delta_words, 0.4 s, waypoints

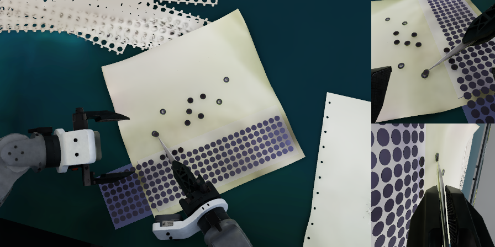R -3 821 82, -49 39 78, -20 -92 34, 4. L -86 771 111, 88 45 14, 10 11 -99, 81. Camera 858, 1 98 19, 100 -1 0

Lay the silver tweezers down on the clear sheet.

R left 2 up 1 away 1 tipaway 0 close 4 L right 0 tipaway 0 open 1
